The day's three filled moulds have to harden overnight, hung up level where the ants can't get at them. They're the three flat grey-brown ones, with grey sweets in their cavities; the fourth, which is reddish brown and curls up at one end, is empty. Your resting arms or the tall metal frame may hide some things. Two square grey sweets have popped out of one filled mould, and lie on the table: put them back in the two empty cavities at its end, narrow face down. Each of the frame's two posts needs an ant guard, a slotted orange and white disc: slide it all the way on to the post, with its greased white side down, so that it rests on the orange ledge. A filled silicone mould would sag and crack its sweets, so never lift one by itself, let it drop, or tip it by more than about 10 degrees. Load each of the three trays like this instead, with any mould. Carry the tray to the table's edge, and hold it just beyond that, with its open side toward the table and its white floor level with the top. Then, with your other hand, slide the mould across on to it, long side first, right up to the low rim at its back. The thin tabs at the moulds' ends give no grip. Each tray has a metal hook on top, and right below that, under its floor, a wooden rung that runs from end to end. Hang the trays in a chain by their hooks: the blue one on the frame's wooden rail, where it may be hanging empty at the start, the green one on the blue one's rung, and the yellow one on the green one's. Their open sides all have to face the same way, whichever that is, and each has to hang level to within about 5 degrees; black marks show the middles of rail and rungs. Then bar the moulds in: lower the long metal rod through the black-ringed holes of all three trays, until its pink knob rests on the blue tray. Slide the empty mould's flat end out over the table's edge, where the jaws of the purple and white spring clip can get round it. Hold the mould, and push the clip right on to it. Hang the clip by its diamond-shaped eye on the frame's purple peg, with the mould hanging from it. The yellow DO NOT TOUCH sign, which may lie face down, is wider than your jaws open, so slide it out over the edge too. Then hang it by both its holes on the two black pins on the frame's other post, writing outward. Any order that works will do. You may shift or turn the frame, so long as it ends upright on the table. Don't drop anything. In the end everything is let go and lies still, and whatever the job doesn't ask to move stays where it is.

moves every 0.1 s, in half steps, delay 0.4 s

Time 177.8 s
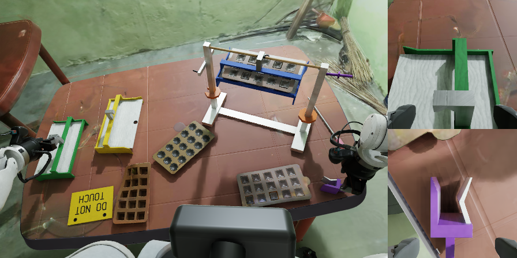C555 R581696328491600504533499595055e604574276 L346684377500564577600500500057e376611261

L499508508
L499508506
L499506506
L501504506
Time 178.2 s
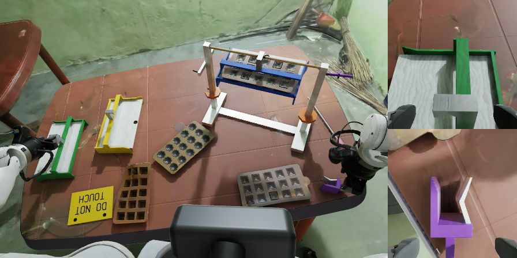C555 R581696328491600504533499595055e604574276 L346685379500564577600500500057e376610264

L501504506
L499506506
L499506506
L501506504
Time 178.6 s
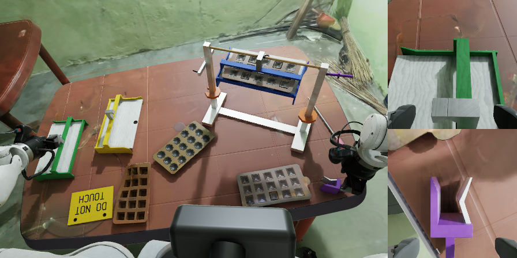C555 R581696328491600504533499595055e604574276 L346687380500564577600500500057e376608267

L501506506
L501506506
L501506506
L501504506
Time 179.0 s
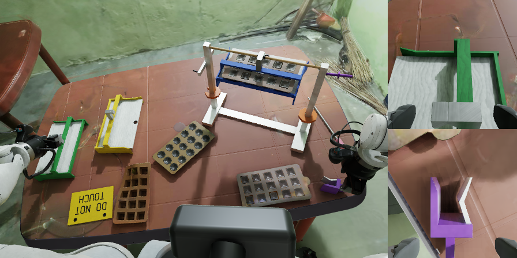C555 R581696328491600504533499595055e604574276 L345688381500564577600500500057e377608270

L501502504
hold
hold
hold
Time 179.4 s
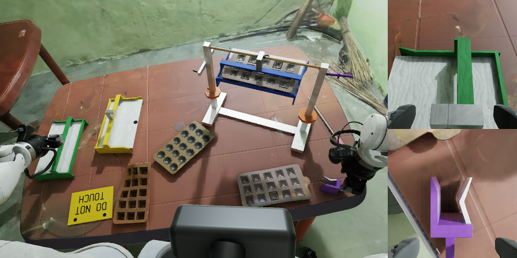C555 R581696328491600504533499595055e604574276 L345689382500564577600500500057e377607272

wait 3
L502500500500500500460
L502500500500500500460
L500500500500500500460
L498500500500500500468
